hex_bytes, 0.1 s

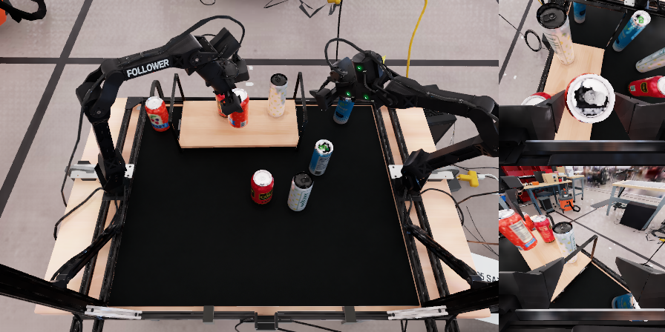R 217 748 731, -60 50 63, 72 0 69, 79. L -33 760 678, 49 87 8, 19 -2 -98, 66. Camera 963, 0 86 51, 100 0 0

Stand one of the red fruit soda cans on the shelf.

7458C279479F82A84000B88E70D87B8148047DF5CB
